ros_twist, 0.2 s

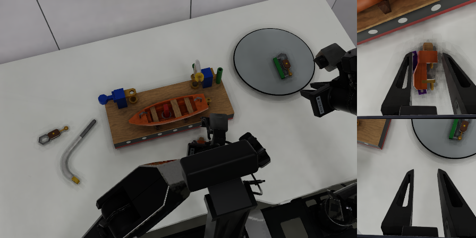R 231 -296 184, 67 17 -72, 25 -97 0, 28. L 236 -63 23, 71 -5 -71, -26 -95 -19, 37. Camera -105 101 902, 43 -13 -89, -28 -96 0

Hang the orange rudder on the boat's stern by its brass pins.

right_twist: {linear: {x: 0.000, y: 0.000, z: 0.000}, angular: {x: 0.00, y: 0.00, z: 0.00}}
right_gripper: {position: 0.029}
left_twist: {linear: {x: 0.021, y: 0.002, z: -0.016}, angular: {x: 0.00, y: 0.00, z: 0.00}}
left_gripper: {position: 0.036}
